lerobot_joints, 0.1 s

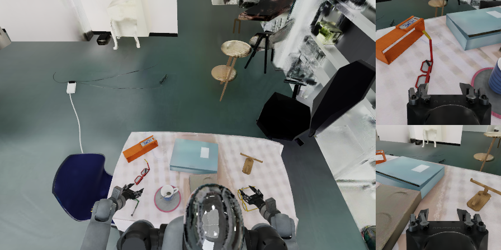R joints -117 69 61 136 18 -32 -34, 330 -278 143, 78 31 -54, 37 -93 -1, 62. L joints 121 -54 -69 -126 -30 36 32, 340 355 99, 68 -29 -68, -40 -92 0, 68. Camera -114 61 1258, 63 0 -78, 2 -100 1
{"right_j1.pos": -116.5, "right_j2.pos": 69.5, "right_j3.pos": 61.2, "right_j4.pos": 136.1, "right_j5.pos": 18.1, "right_j6.pos": -31.8, "right_j7.pos": -34.1, "right_grip.pos": 61, "left_j1.pos": 121.4, "left_j2.pos": -54.2, "left_j3.pos": -69.4, "left_j4.pos": -125.5, "left_j5.pos": -29.9, "left_j6.pos": 36.1, "left_j7.pos": 31.8, "left_grip.pos": 66}

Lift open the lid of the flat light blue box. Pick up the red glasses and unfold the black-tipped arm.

{"right_j1.pos": -110.3, "right_j2.pos": 65.6, "right_j3.pos": 50.8, "right_j4.pos": 134.0, "right_j5.pos": 16.2, "right_j6.pos": -31.0, "right_j7.pos": -31.8, "right_grip.pos": 20, "left_j1.pos": 114.6, "left_j2.pos": -40.7, "left_j3.pos": -63.0, "left_j4.pos": -113.8, "left_j5.pos": -32.3, "left_j6.pos": 37.1, "left_j7.pos": 32.8, "left_grip.pos": 55}
